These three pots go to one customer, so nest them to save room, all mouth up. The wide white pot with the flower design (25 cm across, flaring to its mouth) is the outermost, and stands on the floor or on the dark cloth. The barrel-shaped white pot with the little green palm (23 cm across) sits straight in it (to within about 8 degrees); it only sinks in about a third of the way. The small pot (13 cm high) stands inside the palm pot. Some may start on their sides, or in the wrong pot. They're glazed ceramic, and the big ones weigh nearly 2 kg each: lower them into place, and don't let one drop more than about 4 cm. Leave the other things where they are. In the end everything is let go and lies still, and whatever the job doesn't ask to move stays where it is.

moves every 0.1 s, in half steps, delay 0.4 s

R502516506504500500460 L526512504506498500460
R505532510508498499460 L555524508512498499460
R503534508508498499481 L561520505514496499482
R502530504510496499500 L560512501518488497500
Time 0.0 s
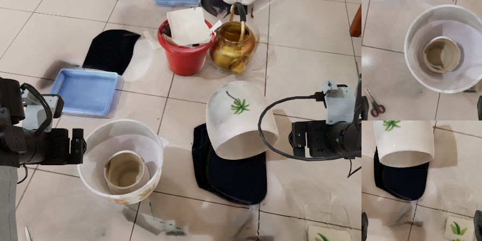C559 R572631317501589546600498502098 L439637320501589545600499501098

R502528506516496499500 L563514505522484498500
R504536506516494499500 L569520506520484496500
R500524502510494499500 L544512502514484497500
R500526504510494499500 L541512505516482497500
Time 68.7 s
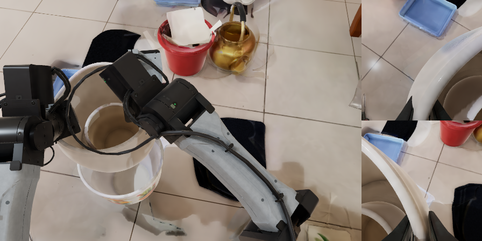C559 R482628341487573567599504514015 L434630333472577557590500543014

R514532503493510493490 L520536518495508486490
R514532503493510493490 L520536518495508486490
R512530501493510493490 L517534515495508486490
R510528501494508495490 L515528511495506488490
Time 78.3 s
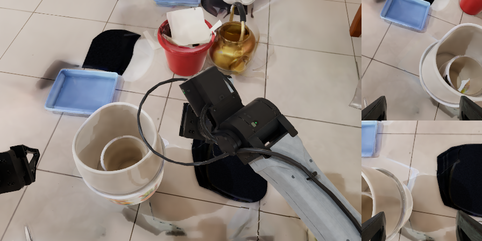C559 R513634329488583555598519494065 L426622308499572570598488515066

R489548513497472458500 L458604499451524520500
R491546515497474460500 L456596502455522520500
R493538513499476466500 L458586497460520521500
R495522506500478474500 L466562497470520523500
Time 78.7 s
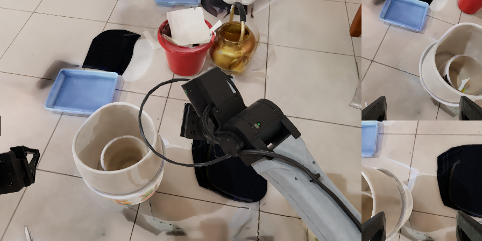C559 R513634329488583554598517495065 L426623308500573568598488512066

R498510500503482482500 L473538492478518524500
R498506500501484486500 L481522491486516523500
R498506500501488490500 L485512493491512519500
R498506500500492494500 L490508495495510512500
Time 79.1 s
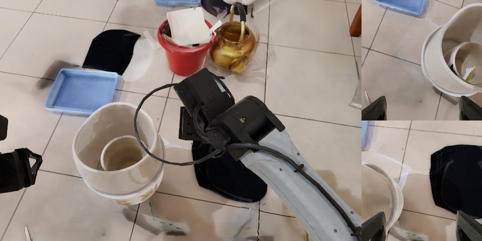C559 R513639331494585553600507499065 L424632309503581559599488511066

R498504500500494496500 L494504498497508508500
R498504500 L496502500498506504500
R498504498
R498504498
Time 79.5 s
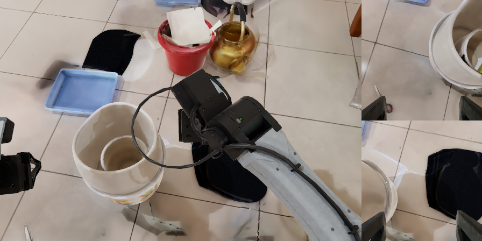C559 R513639331496585553600501505065 L422635308499584554600497506066

hold
hold
hold
hold
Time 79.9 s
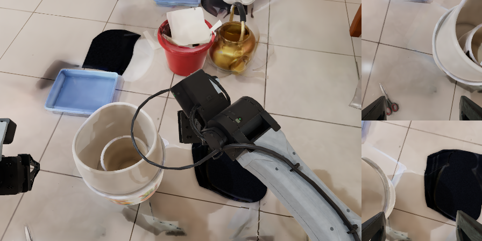C559 R513640331496585553600500507065 L421636308499585553600499504066

hold
hold
L502496502
L502496502
L502496502
L500496502
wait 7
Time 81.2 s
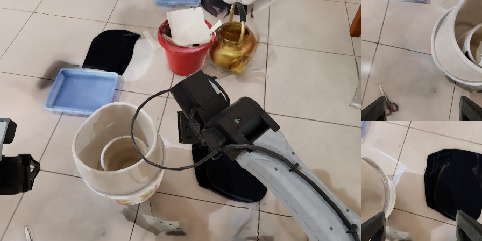C559 R513640331496585553600500507065 L421635308500585553600498504066

done
